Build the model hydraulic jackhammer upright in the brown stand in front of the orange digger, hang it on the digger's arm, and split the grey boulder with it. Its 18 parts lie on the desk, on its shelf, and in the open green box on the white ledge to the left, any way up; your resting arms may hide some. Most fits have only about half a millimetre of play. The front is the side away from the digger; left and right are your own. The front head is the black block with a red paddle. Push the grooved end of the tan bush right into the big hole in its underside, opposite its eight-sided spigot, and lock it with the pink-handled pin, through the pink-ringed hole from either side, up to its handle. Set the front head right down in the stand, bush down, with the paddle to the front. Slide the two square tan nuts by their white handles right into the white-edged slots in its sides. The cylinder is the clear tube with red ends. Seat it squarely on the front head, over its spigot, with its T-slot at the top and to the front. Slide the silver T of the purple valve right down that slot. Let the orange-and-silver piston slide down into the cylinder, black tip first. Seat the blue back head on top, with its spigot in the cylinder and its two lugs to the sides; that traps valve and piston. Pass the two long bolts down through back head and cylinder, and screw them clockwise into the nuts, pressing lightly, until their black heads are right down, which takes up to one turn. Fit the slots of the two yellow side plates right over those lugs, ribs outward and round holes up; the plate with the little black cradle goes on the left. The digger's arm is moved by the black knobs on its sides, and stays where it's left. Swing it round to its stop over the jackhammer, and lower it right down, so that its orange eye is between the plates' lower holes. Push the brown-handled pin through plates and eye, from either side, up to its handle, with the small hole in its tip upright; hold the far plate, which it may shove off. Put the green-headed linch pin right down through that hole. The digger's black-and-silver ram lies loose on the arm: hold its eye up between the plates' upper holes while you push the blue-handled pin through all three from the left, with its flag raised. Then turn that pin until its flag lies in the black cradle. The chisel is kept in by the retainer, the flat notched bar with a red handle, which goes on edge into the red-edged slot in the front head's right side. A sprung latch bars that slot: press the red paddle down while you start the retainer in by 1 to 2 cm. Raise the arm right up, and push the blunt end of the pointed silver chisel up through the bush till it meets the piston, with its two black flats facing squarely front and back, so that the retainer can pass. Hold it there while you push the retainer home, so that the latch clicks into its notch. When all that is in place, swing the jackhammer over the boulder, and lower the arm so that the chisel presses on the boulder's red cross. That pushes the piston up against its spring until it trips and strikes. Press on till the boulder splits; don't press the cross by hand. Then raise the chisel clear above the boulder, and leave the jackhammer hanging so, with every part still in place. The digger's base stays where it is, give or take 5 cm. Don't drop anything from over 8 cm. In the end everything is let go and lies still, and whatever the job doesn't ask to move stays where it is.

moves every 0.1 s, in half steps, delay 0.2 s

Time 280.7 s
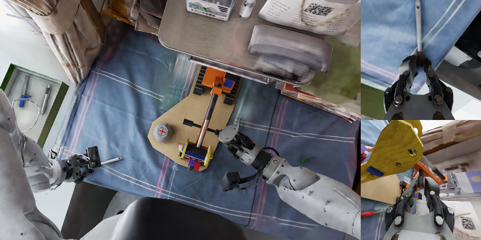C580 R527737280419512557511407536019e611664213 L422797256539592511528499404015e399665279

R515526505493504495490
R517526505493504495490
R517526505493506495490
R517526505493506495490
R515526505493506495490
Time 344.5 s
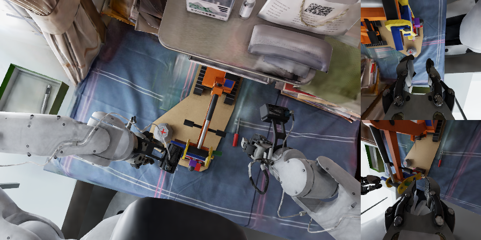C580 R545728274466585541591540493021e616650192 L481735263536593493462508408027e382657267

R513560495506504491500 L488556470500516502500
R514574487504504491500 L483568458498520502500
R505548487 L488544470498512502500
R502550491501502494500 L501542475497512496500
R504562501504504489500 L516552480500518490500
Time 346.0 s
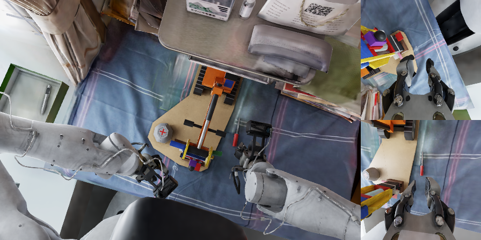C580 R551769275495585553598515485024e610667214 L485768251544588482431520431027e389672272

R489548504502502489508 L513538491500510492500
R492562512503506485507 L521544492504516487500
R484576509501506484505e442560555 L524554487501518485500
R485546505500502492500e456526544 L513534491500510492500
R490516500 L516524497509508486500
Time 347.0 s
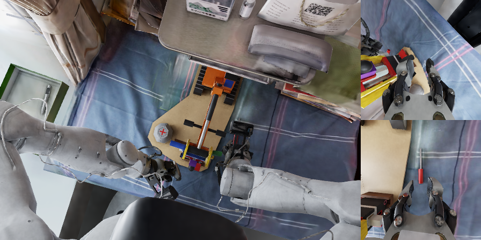C580 R548788278510583555598501480034e596680232 L497783249564575483427552455027e398684274

L524498499525504473489
L524500499523504473494
Re483484518 L524500499523506473491
Re480482520 L525502501525506474494
R503498504 L523502502522504477494
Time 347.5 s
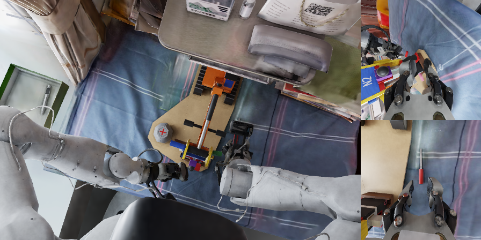C580 R548788278510583555598501480034e594677235 L505781251581558496443578473014e398690272

L518502498516502480500
L514502499515502483500
Re486490511 L505504497508502490500
Re484488513 L506506499507502493494
L510502500510502490494
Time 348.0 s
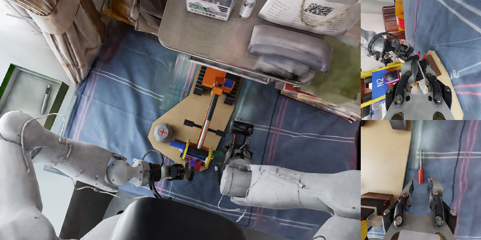C580 R548788279510583555598501480034e592675237 L511780252591541502459591489005e402696270

L512500500512502487500
L512500500511502485500
L508502500508502490500
Re489494508 L502504500
Re489494508
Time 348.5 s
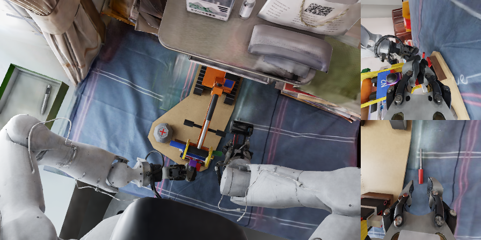C580 R548788279510583555598501481034e590673239 L513780252595532504469595499000e404700269

hold
hold
hold
R498512500500500500492
R498520500500500500492
R499524496498500500495
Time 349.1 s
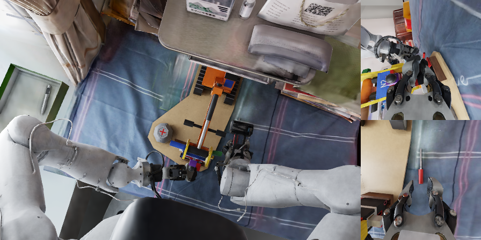C580 R548788279510583555598501481033e589672239 L513780252595531504469595500000e404700269

R500520498
R500516498
R498516498
R497516496
R499516496
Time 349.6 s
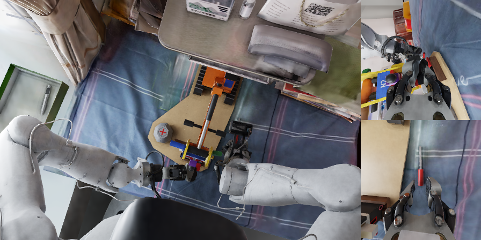C580 R548792279511583555598501480027e587675240 L513780252595531504469595500000e404700269

R500512498
R500508498
R498504498
hold
hold
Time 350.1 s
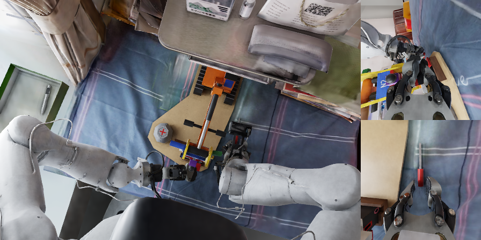C580 R548795279511583554598500480027e586677240 L513780252595531504469595500000e404700269

hold
R498500500500500500473
R500500500500500500473
R500500500500500500485
R500500500500500500489
R500500500500500500489
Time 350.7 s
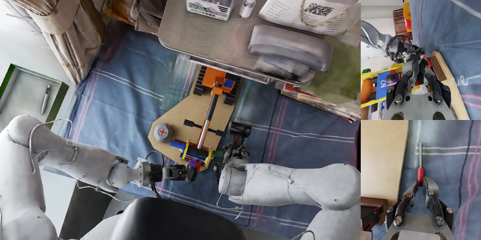C580 R548795279510583554598500480013e587677240 L513780252595531504469595500000e404700269

R500500500500500500489
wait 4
R509474494500496500490
R518450486500490500490
R520460476500478500490
R516482468500468500490
R516496460498464498490
R516496460498464498490
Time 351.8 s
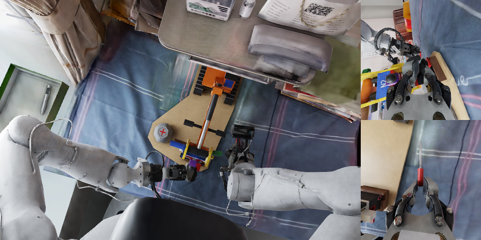C580 R550789275503583556600501492013e590670239 L513780252595531504469595500000e404700269

R516496460498464498490
R516496460498464498490
R517498462500464498490
R516498460500464500490
R516498460498464500490
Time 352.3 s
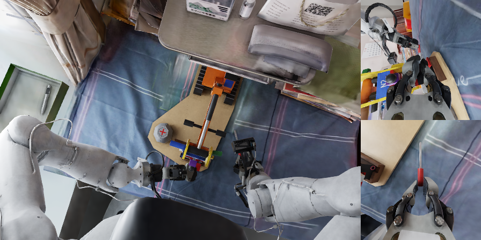C580 R552788266485584553597502526013e590662239 L513780252595531504469595500000e404700269

R517496462498464498490
R515496464500462498490
R516496466500462498490e496488501
R511496471500464498490e494488501
R506494478500466500490
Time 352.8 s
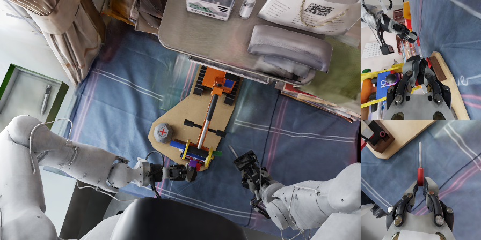C580 R554787255467584543582503557013e587657240 L513780252595531504469595500000e404700269

R494492489502464500490
R489490498502464500490
R479488506502462502490
R474488513504462499490
R473488518504466499490
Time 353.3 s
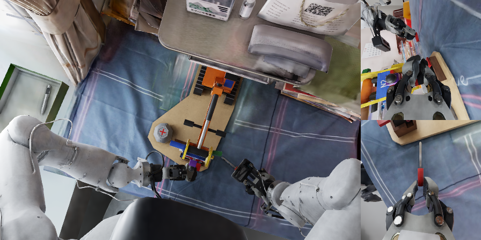C580 R552786251454583531559503580013e582655243 L513780252595531504469595500000e404700269

R475488517504470501490
R478490515504476501490
R480494512502486500490
R482496510500492500490
R484496509
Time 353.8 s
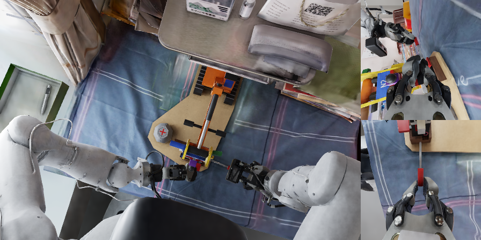C580 R547784253448583520537501593013e575653246 L513780252595531504469595500000e404700269

R486496509502496500490
R485496507502494500490
R485496507
R491498504e504498497
R495498503
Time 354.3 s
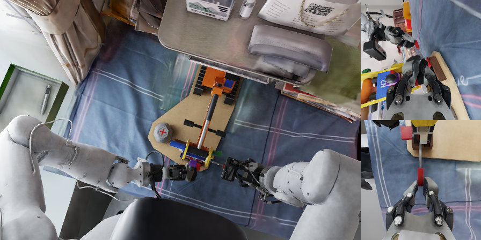C580 R543783255447583518532500595013e572652247 L513780252595531504469595500000e404700269

R498498502
R498498502
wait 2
R497498505501498504490 L505506503
R495496505501498506490 L509512506
R497498505 L512514508
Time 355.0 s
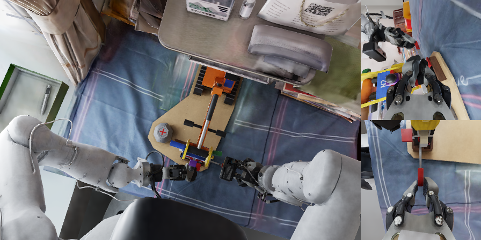C580 R542783255446583517531500595013e573652247 L513780253595531504469595500000e405701269

L509512506498502498500
L507510505
L502510502
L502510500
L502512498
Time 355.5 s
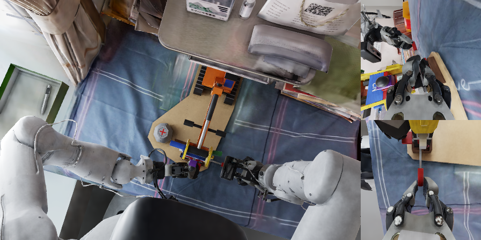C580 R542782256445582517531500595013e573652247 L515783254595530503470595499000e407702269

L502514498
L500510498
L500506498
L500504500
L500504500
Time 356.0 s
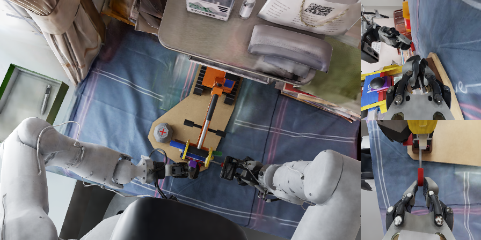C580 R542782256445581517531500595013e573652247 L516785254596529503471596499000e408704268

L500504498
L500504498
L500504498
L500504498
L500504498
L500504500
L498504500
L498504500
L498504500
R498500502500498498490 L498504500
R498498502502496498490 L498504500
R495498505 L498504500
R493498506 L498504500
R489500504 L498504500
R489500504 L498504500
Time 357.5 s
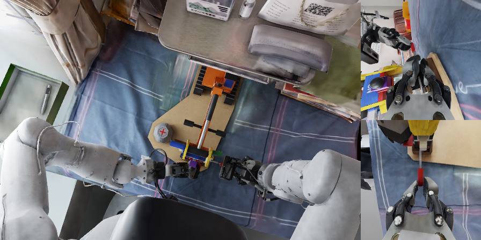C580 R541782256445582517529500596013e572652247 L516785254596529503471596499000e408704268

R490498502 L498504500
R494498501 L498504500
L498504500
L498504500
L498504500
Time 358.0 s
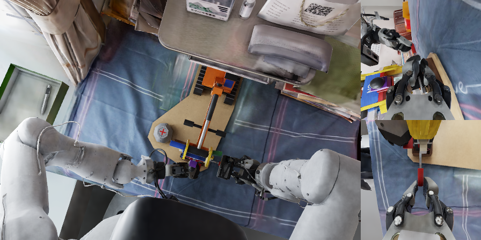C580 R540782257445582517529500596013e572652247 L516785254596529503471596499000e408704268

L498504500
L498504500
L498504500
L498504500
L498504500
L498504500
L498504500
L498504500
R496500503 L498504500
R491500504 L498504500
R489498504 L498504500
R489498504 L498504500
R495500503 L498504500
L498504500
L498504500
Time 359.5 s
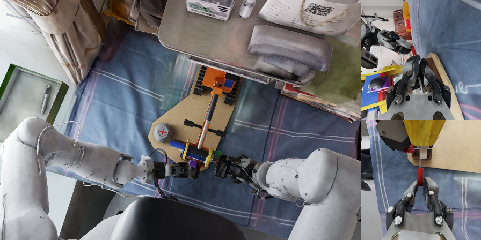C580 R537782258445582517529499596013e571651247 L516785254596529503471596499000e408704268

L498504500
L498504500
L498504500
L498504500
L498504500
L498504500
L498504500
L498504500
L498504500
L498504500
L495496495
L493488493502498502500
L490484492
L495488495
L498488498
L495486497
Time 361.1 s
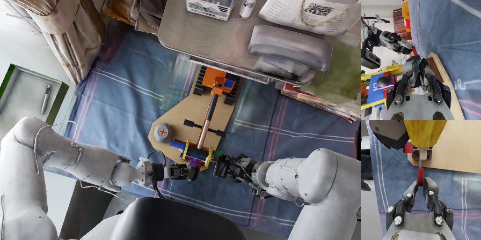C580 R537782258445582517529499596013e570651247 L514783253595530504470595499000e406703268

L495484497
L495484495502498498500
L498488498
R500500500500500500515 L498494498
R500500500500500500515
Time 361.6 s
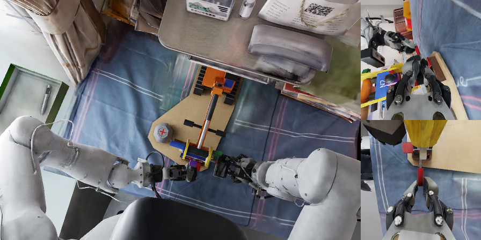C580 R537782258445582517529499596013e570651247 L514780252595530505470595500000e405701268

R500500498500500500512
hold
hold
hold
hold
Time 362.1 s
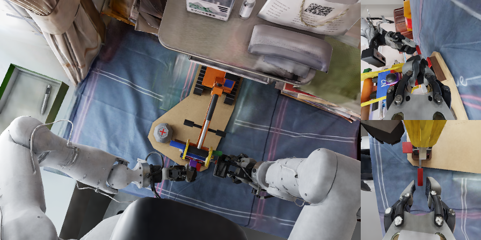C580 R537782258445582517529499596026e570651247 L513780252595530505470596500000e404702267

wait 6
Le480510482
Le460522463
Le453530448
Le456532444
Le461532440
Le465530440
Le471530437
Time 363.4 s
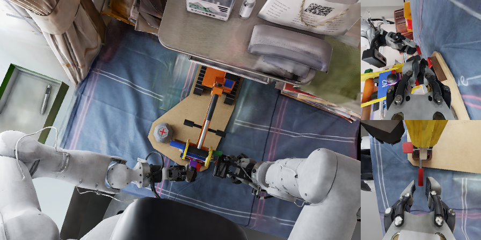C580 R537782258445582517529499596026e570651247 L513780252595530504470596501000e396707258

Le474530434
Le480530431
Le483530428
Le489528427
Le496528427
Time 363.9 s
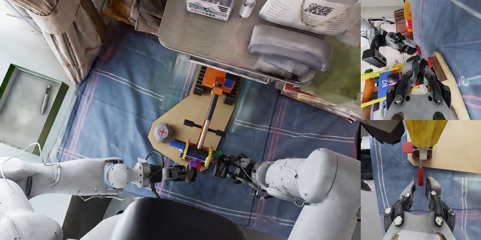C580 R537782258445582517529499596026e570651247 L513780252595530504470596501000e389714243

Le500522437
hold
hold
hold
hold
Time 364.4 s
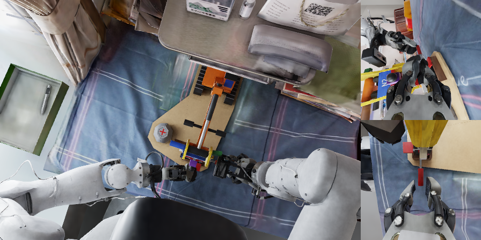C580 R537782258445582517529499596026e571651247 L513780252595529505471596500000e388719230

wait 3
R522480496502498500500 L497504496486492503500
R545460489506498499500 L493506495473484506500
R540470494 L495502495482488504500
R520480496518496498500 L493502497482486504500
R508482498531488500500 L491506496473482506500e491496494
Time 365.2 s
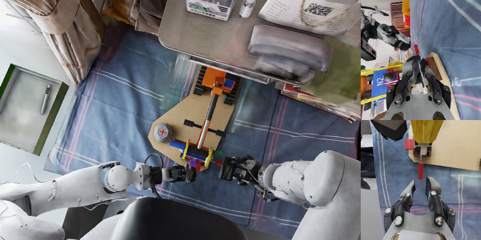C580 R541778257445582518528497596026e572648246 L513780251594532508469594488000e388719228

R506482491535486501500 L490506492469480506500e490496490
R505484493535488501500 L490508492469480506500
R504486489533488502500 L491506494469480506500
R505486493535488499500 L491506498469480506500
R505486493535488499500 L492502502468480504500
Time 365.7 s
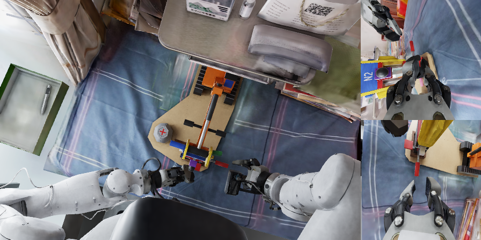C580 R543773257442573536518469593026e576648244 L511782250591540514468586460000e386718225

R503486493535486501500e531524490 L493502504466480505500
R503484495535486499500e534524487 L492500510466482505500
R505482503535490499500 L493498516466482505500
R501478506535490499500 L486496521470480504500
R499476506535488499500 L480494522472476504500
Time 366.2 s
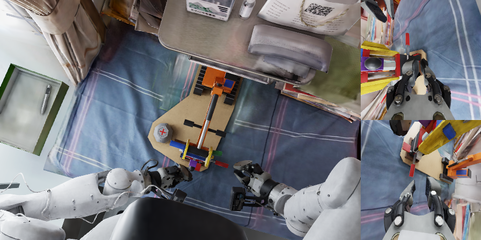C580 R544768257437559551506439579026e584654241 L509783251586549515474567431000e385718221

R500464522541490500500e614516399 L468494525475472505500
R500462529543492502500e591522406 L463490528479470506500
R500462531541492502500 L457490529481468506500
R496462529539492500500 L455488529481468506500
R494462530538490498500e542526436 L453490530481466506500
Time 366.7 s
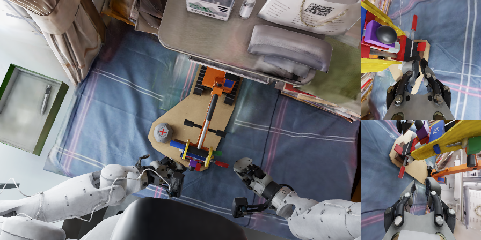C580 R542761258430541559498417555026e603658225 L502781257579557523491548413000e383717216

R493460528538490498500e536528438 L453488530483466506500
R496460531538492498507 L453488528483466506500
R494460530539492500507 L455488529481466506500
R491460528538490498508e521538453 L455488529481466506500
R493460528538490498505 L455488531483466506500
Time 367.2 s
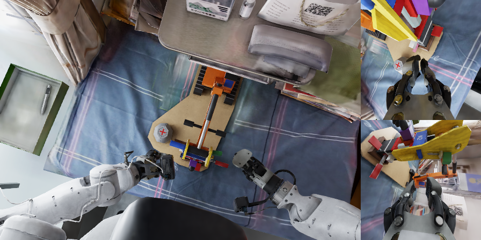C580 R540751265424521562493403523030e611664212 L491779265567566534516532407000e380714211

R494460530539490500507 L455488529483468506500
R493462528538490498505e510548459 L455488529483468506500
R493462528538492498507 L455486531483466506500
R494462530539492500505 L457486531483466506500
R498478519522496500500 L457486531483466506500
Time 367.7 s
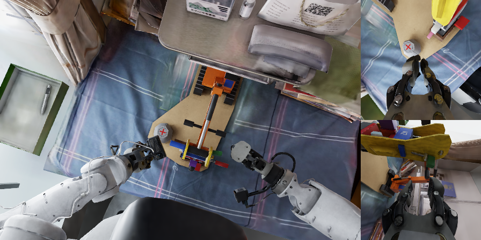C580 R537741271418501557491401487041e615673202 L479776272552576540542518411000e380714207

R506496509 L455488531483466506500
R502504500 L456488533483466506500
Re501512484 L456488535483466506500
Re502516479 L456490535483466506500
L454492536483466506500
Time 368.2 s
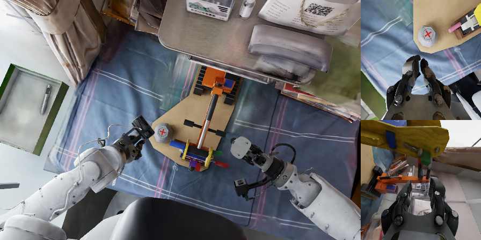C580 R536737274416493554491404474044e615680198 L467774279534585539567507426000e383717206

L452496536483466506500
L452498536483466506500
L452500534483468506514e502504542
Re501512484 L454500534483468506508e496498552
Re500514482 L452500534485470507516
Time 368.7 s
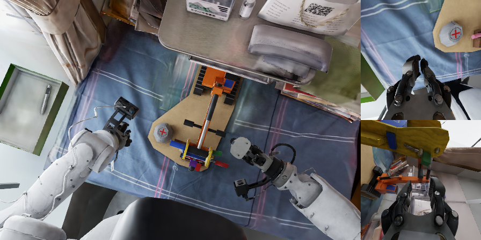C580 R536737274416493554491404474044e615682195 L455774287519593531586500449001e388721211

L461500530487474507510
L470500522489478504507e487486546
L485498515494488501500e473476540
L482500514496492503512
L486502509495490503512
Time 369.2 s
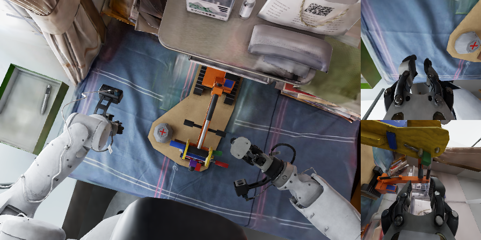C580 R536737274416493554491404474044e615684193 L446774293509597522595499470017e387720221

Re499512486 L486502509495490503508e482478532
Re499514484 L488498511496492503500e475472536
L482500512497494505500
L486500511494492501500
L487502507494490501500e485478527
